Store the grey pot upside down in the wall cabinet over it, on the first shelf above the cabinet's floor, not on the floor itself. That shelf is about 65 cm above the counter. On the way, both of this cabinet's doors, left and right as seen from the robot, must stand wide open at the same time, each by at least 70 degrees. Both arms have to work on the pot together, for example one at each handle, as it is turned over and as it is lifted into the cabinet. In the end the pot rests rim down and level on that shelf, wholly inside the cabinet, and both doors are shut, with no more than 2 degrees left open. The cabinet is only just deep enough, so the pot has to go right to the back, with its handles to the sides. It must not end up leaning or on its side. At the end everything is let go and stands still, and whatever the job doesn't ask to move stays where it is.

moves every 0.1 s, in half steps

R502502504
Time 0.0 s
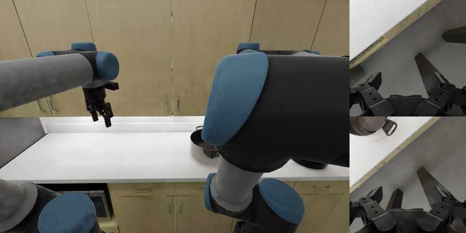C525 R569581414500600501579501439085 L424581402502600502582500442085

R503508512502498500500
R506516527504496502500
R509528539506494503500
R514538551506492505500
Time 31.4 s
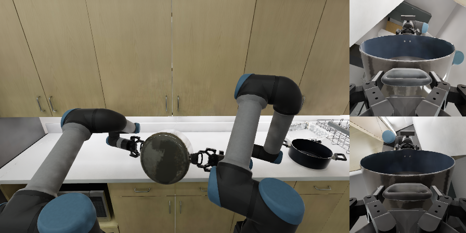C525 R534661446401493510489592462075 L450661470589492456511408538075

R496520496459512510490 L502520518461504513490
R498522500459512508490 L503522516463498515490
R498524504459512508490 L502524518464496517490
R499526508461512505490 L503526516468492519490
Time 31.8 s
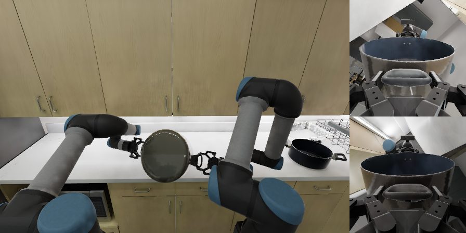C525 R534666446402491519481579442075 L451665473591491459519421559075

R499528510462514503490 L501528516470490521490
R499526510466512499490 L499524512474488520490
R499522510472510500490 L499518512478488518490
R499518508478508498490 L499512512485490515490
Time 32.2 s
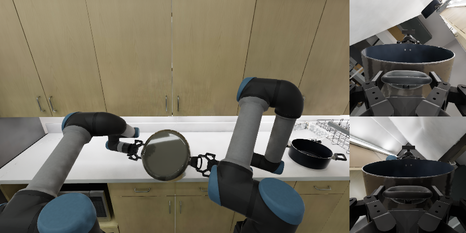C525 R534670448404496528477566429075 L451671475594496466523435572075

R499516508480508498490 L499510512487492515490
R499514506482506496490 L499506510491494513490
R499512506482506496490 L499504510491494511490
R499510506484504497490 L499502510493494509490
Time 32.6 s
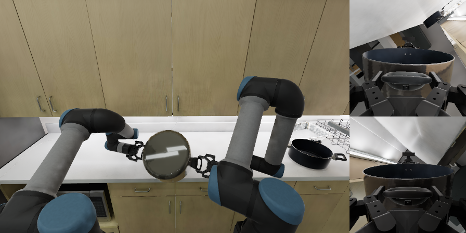C525 R534674450405502532475559423075 L451674476595501470525442578075

R499508506486504499490 L499502510493494509490
R499508506488504497490 L499502508495494512490
R500508504488504497490 L497500508495494510490
R498508504486502497490 L497500508493494509490
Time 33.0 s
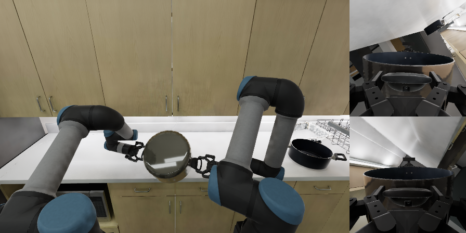C525 R534675451406506535474554420075 L452676477596506473526448581075

R497508506488502499490 L497500508495494508490
R497510506488502497490 L497500508495494510490
R498512504488502497490 L497500508495494510490
R498512504486502497490 L497500508495494510490
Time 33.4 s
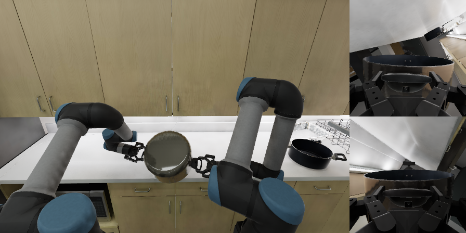C525 R534677452407510536474549417075 L452678478596510476526453584075

R497512506486502497490 L495502508495494510490
R497512506486502497490 L495502508495494510490
R497514506486500497490 L495502508495494512490
R499514506486500495490 L495502506495494512490
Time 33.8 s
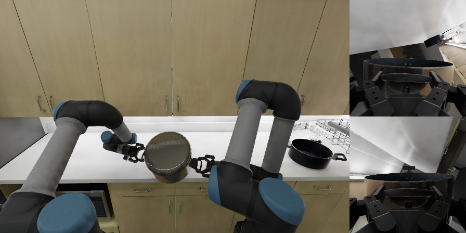C525 R535679454408516536474543413075 L452680478596516479526459587075

R499516508484500495490 L495502506493492511490
R499516510484500495490 L495504506493492511490
R499516510484500495490 L495504508493492513490
R499516510487500493490 L495504508495492514490
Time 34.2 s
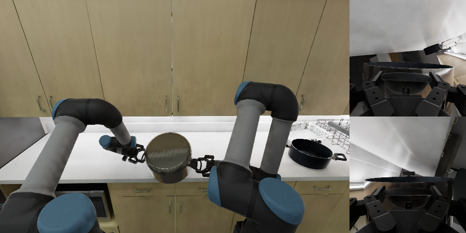C525 R535682456409522534475536410075 L451683478596522482525466591075

R499516512485500493490 L495504508495492514490
R501518514485498493490 L495504506493490513490
R501518514483498492490 L495504506493490515490
R501520516483496492490 L495504506493490515490
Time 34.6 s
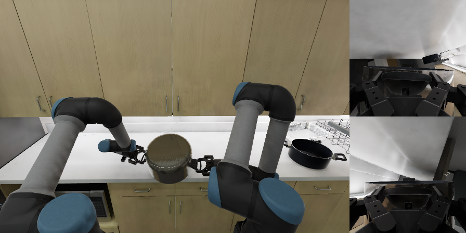C525 R535685458410530531477527407075 L451686478594530485523474594075

R500518518483496490490 L495504506493490515490
R502520520483496488490 L495506506491488515490
R502520522481496488490 L496508504490488517490
R502520524481494488490 L496508504488488517490
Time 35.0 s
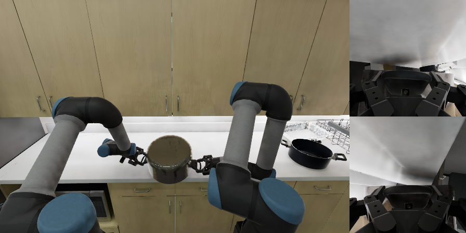C525 R536689461411539525481518404075 L450690477591539489519484597075

R504518526481492488490 L496508504488488519490
R502514520485492489490 L496504504493490513490
R502512520487492491490 L496502504493492511490
R500512520487492491490 L496502504493492509490
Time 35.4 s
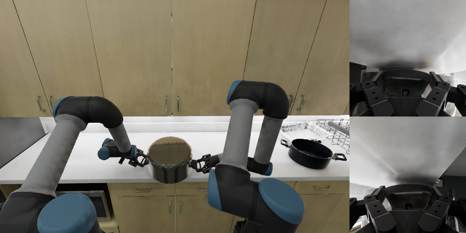C525 R536692465413546517486509401075 L450693476588546491514493599075

R502512522487492491490 L496504504491490511490
R500510518489494491490 L496502504495492510490
R501508516493494493490 L496500504495494508490
R501508516492494495490 L496498504495494506490
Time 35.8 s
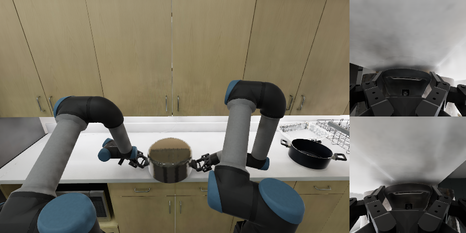C525 R537695468415551510490502401075 L449696476586551492510499600075

R501508516492492497490 L498500504495494506490
R501510514492494497490 L498500502496494504490
R501510512494494495490 L496500502498494504490
R501510510494496495490 L496500502498496504490
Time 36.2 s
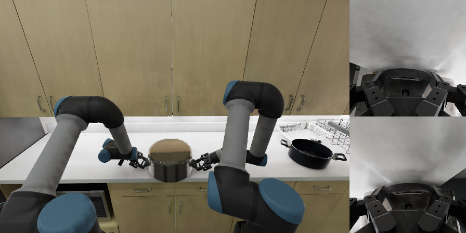C525 R537696470415553505493498400075 L449697475584553493506503600075

R499510508494496497490 L496502502498496504490
R499508506494496497490 L496502504
R499508508 L498500504500496502490
R499506508498496498490 L498500502
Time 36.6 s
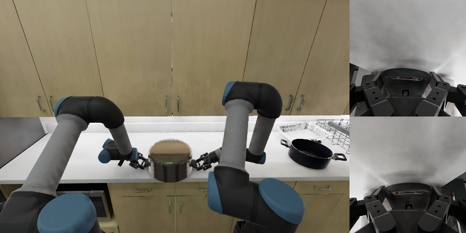C525 R537697472416554501495496400075 L449698475584554494504505600075

R499506508 L496500502502496500490
R499504506500496500490 L496500502
R500504504 L498500500502496500490
R500504504500496500490 L496500500
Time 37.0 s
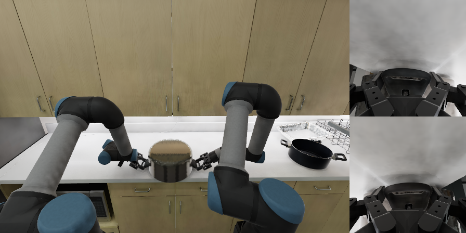C525 R537698473416554500497496400075 L449698474584554495503505600075

R500504504 L496500500500496500490
R499504506500496500490 L496500502
R499504506 L496500500500496500490
R497504506500496500490 L496502500
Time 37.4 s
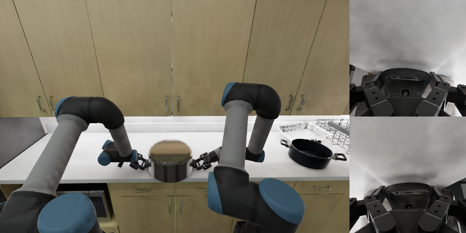C525 R537698474416554499499495400075 L449699474584555496501505600075

R498504504 L496502500502496500490
R499504506 L496502500
R500504504500496500490 L496502500500496500490
R499504506 L496502500
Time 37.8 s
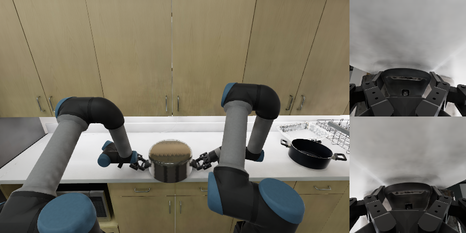C525 R537699474416554497500495400075 L449699473584555498500505600075

R500504504 L496502500
R498504502 L496500500
L496500502
L496500502
L496500502
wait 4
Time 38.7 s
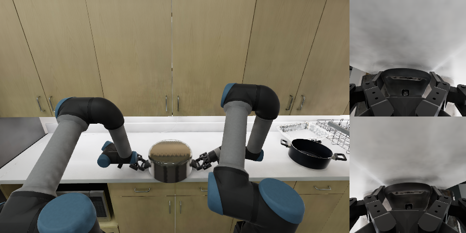C525 R537699475416554497501495400075 L449699473584555498499505600075

R500500502500498500514 L498498502502498500514
R500500502500498500510 L498498502502498500510
R500500500500500500510 L498500500500498500510
R500502498500500500506 L498500500500500500506
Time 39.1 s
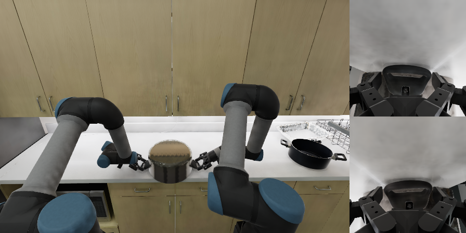C525 R537699475416554497501496400085 L449699473584555499498505600085

hold
hold
hold
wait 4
R508490501 L494490499
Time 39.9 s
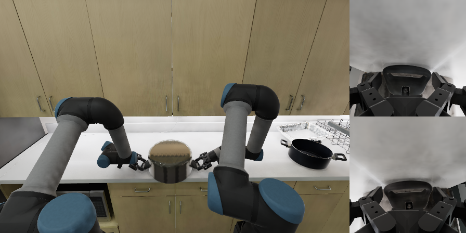C525 R537699475416554496502496400085 L449699473584555499498505600085

R514480499 L488480501
R520472502 L482472500
R520470502 L482470500
R520468504 L480470500
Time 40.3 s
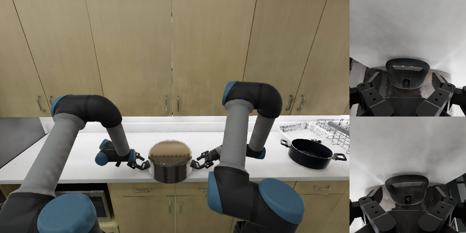C525 R540696475416554496502495400085 L446695473584555499498505600085

R520466504 L480470502
R522466504 L480470502
R518474504 L484474501
R514472501500500498460 L488472499500500500460
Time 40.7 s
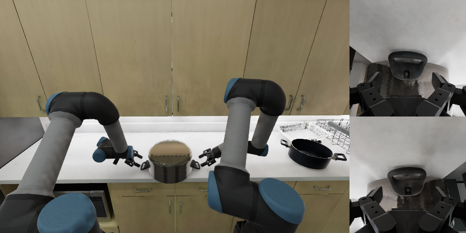C525 R543691475416554496502495400084 L443691473584555499498505600084

R508468499500500498460 L492470497500500500460
R510460497500500500460 L492464495500500500460
R508462497502500500460 L492464495500500500460
R510462497502500500471 L492462495500500500469
